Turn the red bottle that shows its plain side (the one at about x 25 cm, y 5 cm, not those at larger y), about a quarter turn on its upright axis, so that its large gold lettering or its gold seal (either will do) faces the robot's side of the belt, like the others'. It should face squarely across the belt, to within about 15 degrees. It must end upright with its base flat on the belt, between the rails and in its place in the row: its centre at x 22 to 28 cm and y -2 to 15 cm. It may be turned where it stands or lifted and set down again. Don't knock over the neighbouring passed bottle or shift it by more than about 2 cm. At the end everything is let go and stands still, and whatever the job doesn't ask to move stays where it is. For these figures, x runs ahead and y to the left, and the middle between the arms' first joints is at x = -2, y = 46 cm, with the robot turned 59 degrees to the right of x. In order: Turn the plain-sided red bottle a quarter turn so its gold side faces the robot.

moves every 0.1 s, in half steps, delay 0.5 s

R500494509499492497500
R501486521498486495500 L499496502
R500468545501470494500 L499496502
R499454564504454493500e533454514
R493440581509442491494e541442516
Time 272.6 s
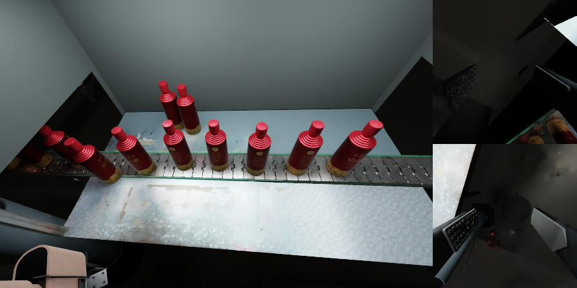C552 R421627246499600501547502412082e391593208 L331625436503600504546502411082e303593393

R491432587511434492494
R483428592511432492494
R475428595512432493500
R469430594513432495495e526436533
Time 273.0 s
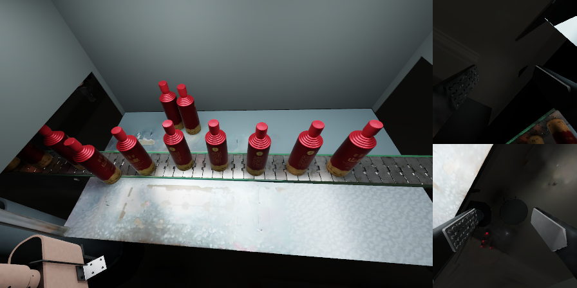C552 R421623252501600501562500421082e393590210 L331625436503600504546502411082e303593393

R466432592514434498500e525432530
R463434589514432498495
R457436591513432500500
R452440592513434502495
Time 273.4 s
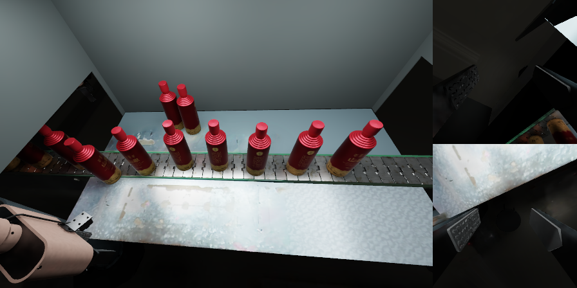C552 R418610269504600509591500460075e400578217 L331625436503600504546502411082e303593393

R449444595513434504500
R446450596513432506495e493438564
R445454598511432505500e486434569
R444464600510434507500
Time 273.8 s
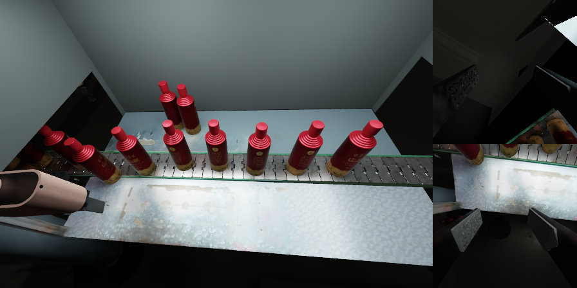C552 R411597287498598519600500510069e404566225 L331625436503600504546502411082e303593393

R441472602509434509500
R449484586506446510500
R458490571503458508500
R472496547502472505500
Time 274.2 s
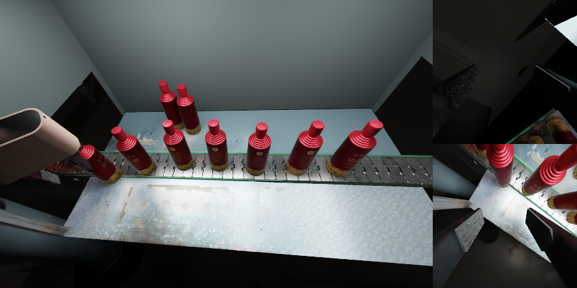C552 R401587306484596522582501558064e403554238 L331625436503600504546502411082e303593393

R480496532501484503500
R489498517502494501500
R492498507
R496500503
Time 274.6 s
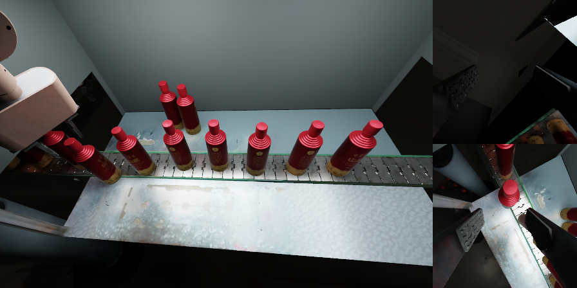C552 R391583324468593517548500588063e396541253 L331625436503600504546502411082e303593393

hold
R496498503
R496498503
hold
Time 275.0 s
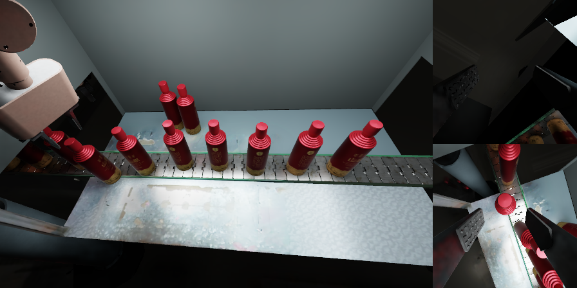C552 R389582329466593514539500592063e392535260 L331625436503600504546502411082e303593393

R496510503498500499500
R494518504497500496500
R486534506496500494500
R479546510497498492500
R474552512495498491500
R472550511495500491500
R475542510499500493500
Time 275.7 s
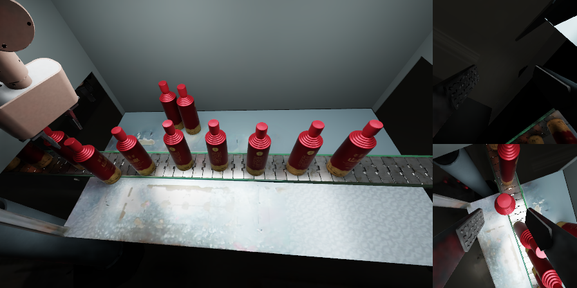C552 R388583329466593514539500592063e392536260 L331625436503600504546502411082e303593393

R479534507500498496500
R487524505498498499488
R491514505498500499488
R495506502500500500462
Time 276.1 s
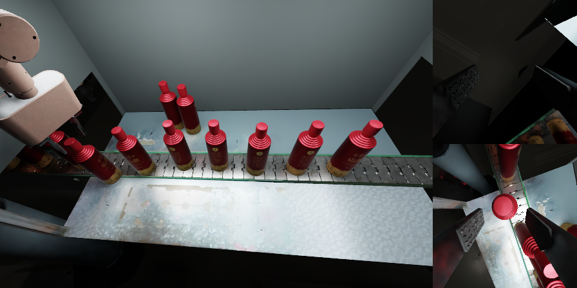C552 R384592331472595511539501592063e390542261 L331625436503600504546502411082e303593393

R497502501500500500466
R500500500500500500486
R500500500500500500488
R500500500500500500488
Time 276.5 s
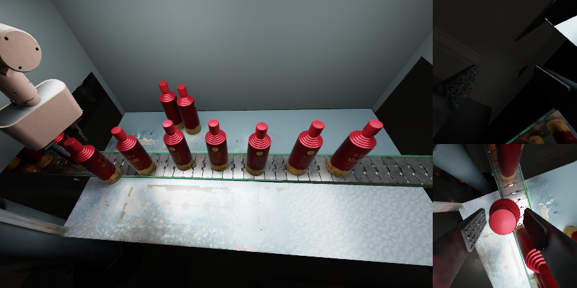C552 R381598333475596510538501592054e389547262 L331625436503600504546502411082e303593393

R500500500500500500488
hold
hold
hold
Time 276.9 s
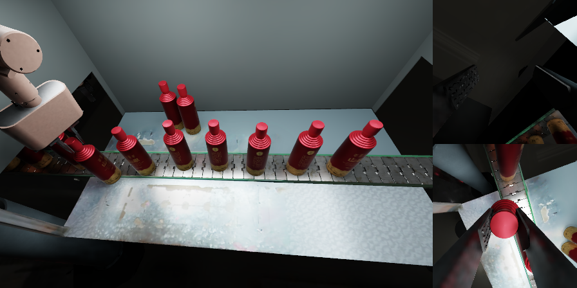C552 R381599333475596510538500592031e388547262 L331625436503600504546502411082e303593393

hold
R500494500
R500488500
R501486503500506500490
R503488504500512500490
R504492511502526501490
R506496514500540500490
R512500517501552498490
R513500520503560499490
R512500521503562499490
R512500521500562500490e501512494
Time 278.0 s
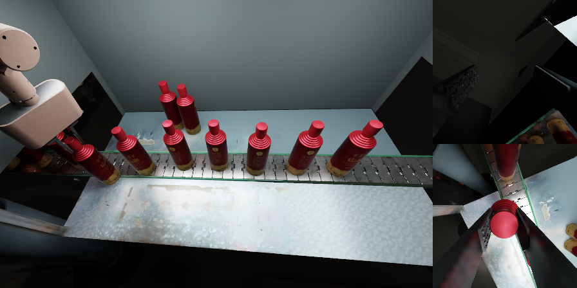C552 R381598333475596511546502589031e388547262 L331625436503600504546502411082e303593393

R512500521500560500490e499506497
R512498521501560498490
R512498521501562498490
R512498521503562499490
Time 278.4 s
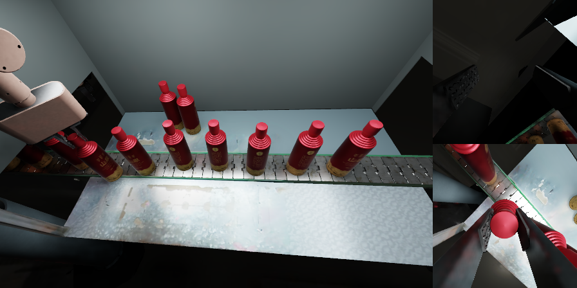C552 R383598337483596520578501562031e389552260 L331625436503600504546502411082e303593393

R511498523503562499490
R509498522501560498490
R506500519500552500490
R505502518500544500490
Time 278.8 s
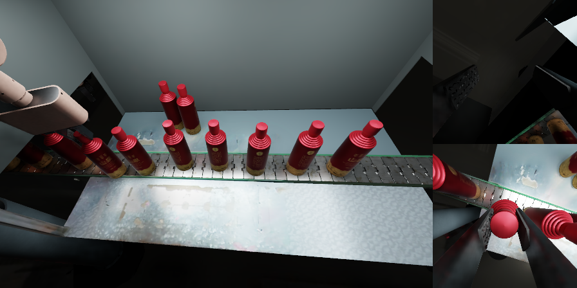C552 R386598341494597525598501519031e388554261 L331625436503600504546502411082e303593393

R505506513500530500490e494486508
R500508509501516498490e502488501
R503506504501506498490
R502506501
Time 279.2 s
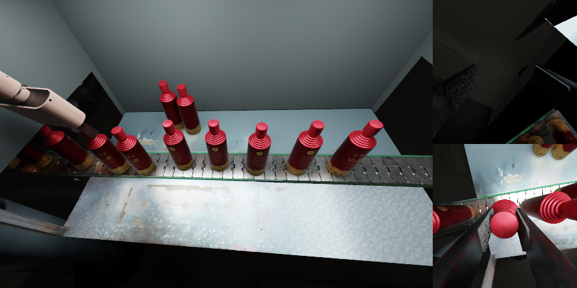C552 R389598345507596525596500472031e384555264 L331625436503600504546502411082e303593393

hold
hold
hold
hold
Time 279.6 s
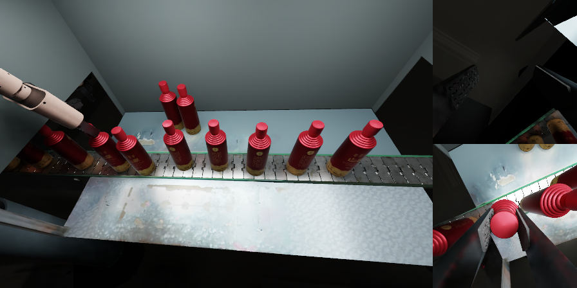C552 R389599347512596524589500454031e382553267 L331625436503600504546502411082e303593393

R500500500500500500532
R500500500500500500532
R500500500500500500514
hold
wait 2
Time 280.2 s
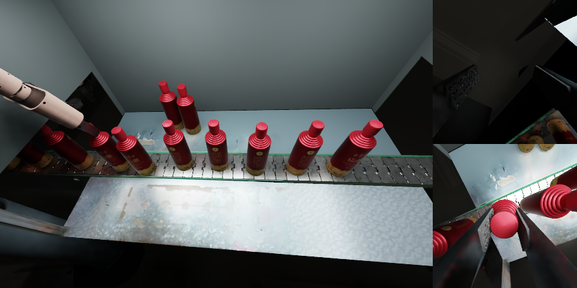C552 R389599347513596524589500454039e383553266 L331625436503600504546502411082e303593393

R498490495500496500500
R495478491498492499500
R491454473500480500500
R485434457500468500500
R486440437500466500500
R484450429501466498500e545488453
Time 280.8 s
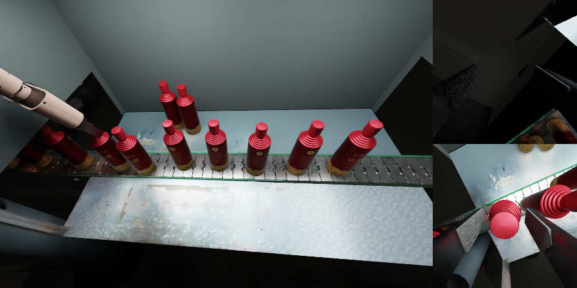C552 R389599347513596524589500454062e383553266 L331625436503600504546502411082e303593393

R490472444500476500500e536492460
R495486464500486500500
R497496483
R500500496
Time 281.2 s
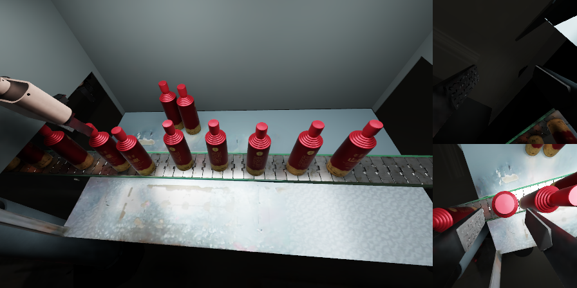C552 R386590341508596525596500471062e387550263 L331625436503600504546502411082e303593393

R500500500
hold
hold
hold
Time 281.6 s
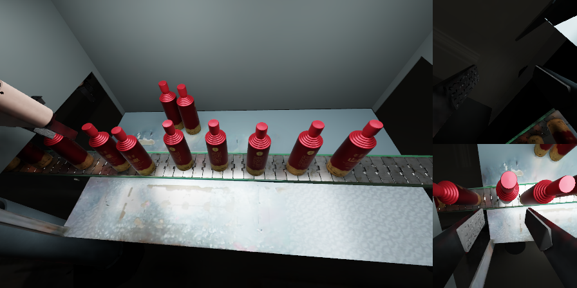C552 R384584331504596527599500486062e392549257 L331625436503600504546502411082e303593393

hold
hold
hold
hold
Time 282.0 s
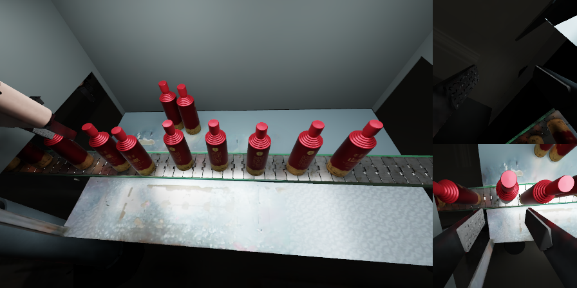C552 R384584331504596527599499486062e393549257 L331625436503600504546502411082e303593393

hold
hold
hold
hold
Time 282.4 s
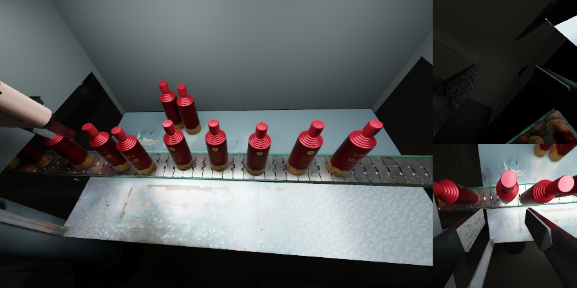C552 R384584331504596527599499486062e393549257 L331625436503600504546502411082e303593393

done
